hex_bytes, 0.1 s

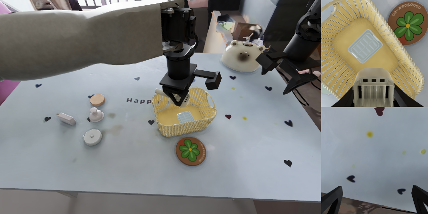R 355 330 369, 0 100 0, -28 0 96, 89. L 60 355 321, 13 99 -6, -44 0 -90, 42. Base. Head 0 51. Camera 492, 0 78 63, 100 0 0

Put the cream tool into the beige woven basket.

8008008008008008000298477D282280A80A800C18800800800800800
